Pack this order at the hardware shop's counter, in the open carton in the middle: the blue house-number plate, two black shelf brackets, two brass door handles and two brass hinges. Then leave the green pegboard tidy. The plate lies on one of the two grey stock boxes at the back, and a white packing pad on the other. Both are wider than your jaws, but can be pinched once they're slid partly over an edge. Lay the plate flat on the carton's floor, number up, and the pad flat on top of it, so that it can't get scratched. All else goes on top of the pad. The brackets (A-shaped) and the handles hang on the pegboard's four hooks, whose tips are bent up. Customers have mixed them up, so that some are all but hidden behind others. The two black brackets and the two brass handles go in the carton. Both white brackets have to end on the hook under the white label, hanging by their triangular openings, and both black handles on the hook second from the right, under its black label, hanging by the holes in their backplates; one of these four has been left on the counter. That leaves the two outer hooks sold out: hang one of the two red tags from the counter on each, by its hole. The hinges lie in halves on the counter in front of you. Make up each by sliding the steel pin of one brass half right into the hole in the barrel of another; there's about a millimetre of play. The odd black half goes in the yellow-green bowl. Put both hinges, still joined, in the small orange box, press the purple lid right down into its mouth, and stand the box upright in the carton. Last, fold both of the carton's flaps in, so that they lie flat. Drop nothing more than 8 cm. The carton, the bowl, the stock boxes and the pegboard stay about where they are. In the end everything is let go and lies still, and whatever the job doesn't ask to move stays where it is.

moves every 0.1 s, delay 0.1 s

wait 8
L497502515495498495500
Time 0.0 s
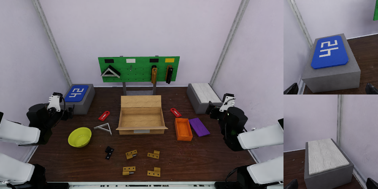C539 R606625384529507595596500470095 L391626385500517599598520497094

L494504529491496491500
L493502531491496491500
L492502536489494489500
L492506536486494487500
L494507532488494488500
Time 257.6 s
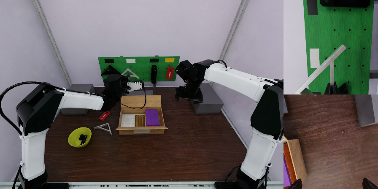C539 R559624380510595531599495483084 L481599415529501596497600499005

hold
L502504505
L504508511499500498496
L504508510
L503508506
L501505505
L503501508
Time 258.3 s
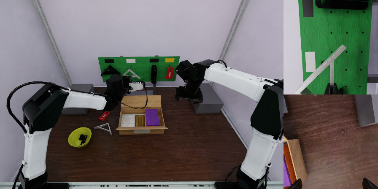C539 R559624380510595531599495483084 L483601417529502596498600499005

L504502512
L504506513
L501507511
L498508510
L497507510
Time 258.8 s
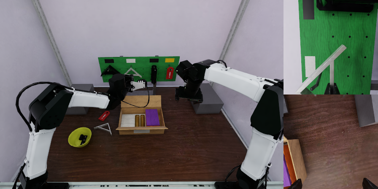C539 R559624380510595531599495483084 L485601421529500596500600500005

L497508511
L497509511
L498510509497501502496
L499509506497501502496
L500507504497501501496
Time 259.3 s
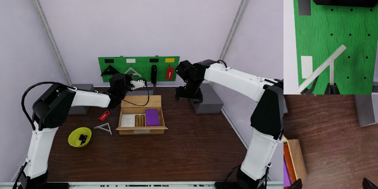C539 R559624380510595531599495483084 L484602424527499596500600501005

L500506502497502501496
L500508502497502502496
L500509502497502502496
L500509502497502502496
L499509502497501502496
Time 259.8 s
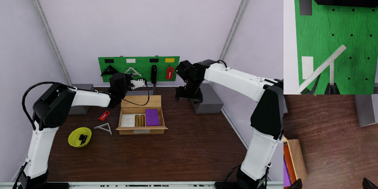C539 R559624380510595531599495483084 L485601424527499596501600501005

L499507501497501502496
L500505500
L500502500
hold
hold
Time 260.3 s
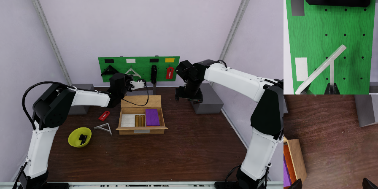C539 R559624380510595531599495483084 L484604425529503596498600498005

L500498500
L500498500
L500498500
L500498500
L500498500
hold
L500498500
L499499509
L499501518
L498504527
L497510530
L499513520497501501496
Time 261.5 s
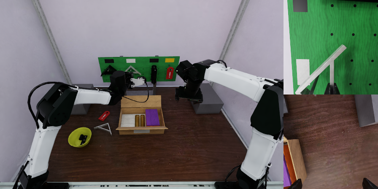C539 R559624380510595531599495483084 L484602430528500596500600500005

L502511509497502501496
L504508501497502501526
L503507499497501501526
L503506499498501501522
L502507499
